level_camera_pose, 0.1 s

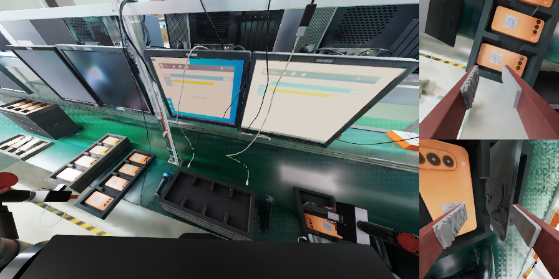R 619 704 182, 15 87 47, 27 -49 83, 56. L -736 640 249, 0 94 35, 100 0 0, 30. Base. Head 0 41. Camera 789, 0 68 73, 100 1 0
R655676295515587547527451583056 L316660312500594535600500500030 B500500500 E500500

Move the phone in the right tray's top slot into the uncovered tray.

R655674297510593534528464589049
